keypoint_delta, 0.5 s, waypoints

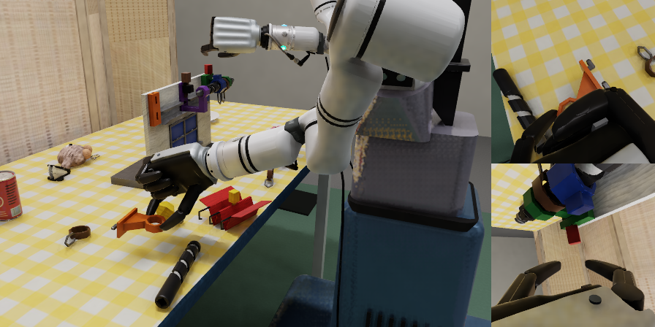R -82 126 1121, -52 51 69, -85 -20 -49, 29, tips -7 74 133, -6 126 140, -14 89 85, -32 88 81, -51 93 79. L -144 336 615, -39 82 -41, -67 6 74, 34, tips 13 68 134, 15 124 141, 20 86 84, 37 87 77, 55 94 72. Camera 391, 0 35 93, 100 0 0

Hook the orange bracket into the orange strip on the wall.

R500500500503501502496499498t500501500i500499500m500500500l500500500 L492442526560526598513541649l500500500
